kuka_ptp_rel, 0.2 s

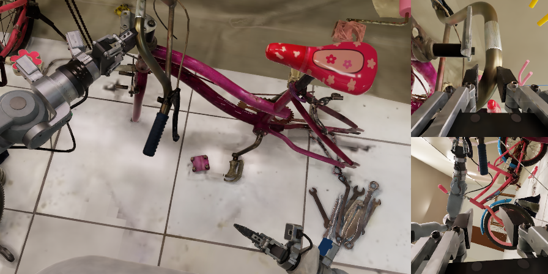R joints -66 52 -22 61 87 -13 -85, 241 -74 250, 30 90 31, 24 24 -94, 36. L joints 42 -16 15 -108 -148 0 9, 573 212 491, 83 -53 -15, 5 -20 98, 21. Camera 109 -14 1196, 34 6 -94, 18 -98 0

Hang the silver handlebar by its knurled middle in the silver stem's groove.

R: GRIP(36.0)
L: PTP_REL {A1 -0.06, A2 0.11, A3 -0.08, A4 0.00, A5 -0.31, A6 -0.48, A7 -0.47}
L: GRIP(0.0)
